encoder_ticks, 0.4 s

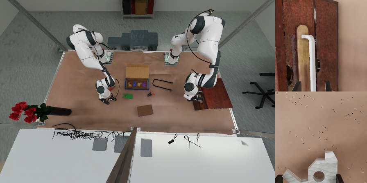R joints 16 39 3 -101 -3 140 50, 623 -304 42, 0 0 -100, -48 -88 0, 73. L joints 8 21 -12 -108 48 110 -32, 599 644 215, -4 64 -76, 4 -76 -64, 35. Camera 854 35 1063, -31 -2 -95, -2 100 -1
2236,2487,2087,899,2011,3641,2622,73,2142,2288,1906,821,2596,3299,1680,35

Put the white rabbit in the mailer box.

2233,2475,2088,885,2011,3643,2618,33,2142,2288,1907,822,2596,3299,1680,35
